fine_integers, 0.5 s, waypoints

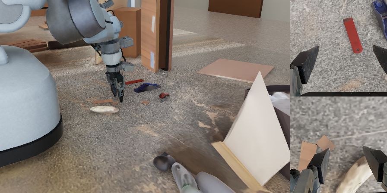R 308 -57 44, 14 5 -99, -1 -100 -6, 51. L 474 214 155, 45 -19 -87, -36 -93 2, 80. Camera -177 -990 507, 51 76 -40, 83 -55 0
30776,-5664,4422,-30791,221,-2101,5140,47443,21370,15524,28902,-5285,7532,7959

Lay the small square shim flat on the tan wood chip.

40192,-7945,3379,-30071,-7133,-2158,5189,45749,23464,21399,27194,-7370,9313,8048
